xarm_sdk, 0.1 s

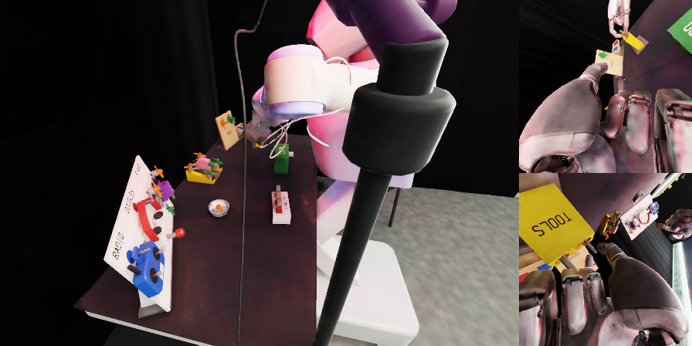R 418 -354 129, 40 65 -64, -86 52 0, 21, tips -50 -73 198, -46 -101 197, -28 -75 101, -8 -76 93, 11 -84 84. L 386 -68 233, 5 -97 -24, 20 24 -95, 34, tips -49 74 196, -47 116 195, -28 79 96, -7 80 91, 13 87 82. Camera 236 816 597, 12 -82 -55, -99 -15 0
right.set_servo_cartesian([417.7, -354.3, 129.0, -179.9, 50.0, -121.0])
right.set_gripper_position(192)
right.move_thumb(-49.9, -73.3, 197.8)
right.move_index(-45.8, -101.4, 197.1)
right.move_middle(-28.2, -74.5, 100.8)
right.move_ring(-8.4, -76.0, 92.9)
right.move_little(11.3, -83.9, 83.7)
left.set_servo_cartesian([386.5, -68.4, 233.3, -104.0, 11.7, -180.0])
left.set_gripper_position(291)
left.move_thumb(-49.2, 73.6, 195.7)
left.move_index(-47.3, 116.2, 194.9)
left.move_middle(-27.7, 78.8, 96.3)
left.move_ring(-6.8, 80.2, 90.7)
left.move_little(12.5, 86.6, 82.2)

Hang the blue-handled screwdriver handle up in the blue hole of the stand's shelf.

right.set_servo_cartesian([418.9, -351.9, 120.2, -180.3, 50.0, -121.7])
right.set_gripper_position(213)
right.move_index(-45.8, -101.2, 197.0)
right.move_middle(-28.1, -74.5, 100.9)
left.set_servo_cartesian([386.5, -68.5, 233.6, -104.0, 11.7, -179.9])
left.set_gripper_position(315)
left.move_thumb(-49.2, 73.8, 195.7)
left.move_index(-47.3, 116.0, 194.8)
